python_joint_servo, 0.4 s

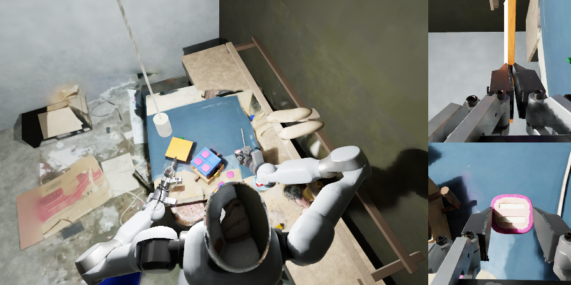R joints 25 47 -104 106 100 15 32, 539 -96 121, 70 35 -63, 40 -91 -6, 39. L joints 68 -36 10 -94 45 9 -38, 498 251 158, 95 -32 5, 4 -2 -100, 6. Camera -86 40 1342, 50 0 -87, -3 -100 -2
right.servo_j([0.441, 0.818, -1.814, 1.855, 1.744, 0.255, 0.551])
right.gripper.move(0.039)
left.servo_j([1.189, -0.631, 0.167, -1.635, 0.789, 0.163, -0.667])
left.gripper.move(0.006)

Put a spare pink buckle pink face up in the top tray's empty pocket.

right.servo_j([0.496, 0.818, -1.757, 1.866, 1.719, 0.280, 0.453])
right.gripper.move(0.000)
left.gripper.move(0.000)
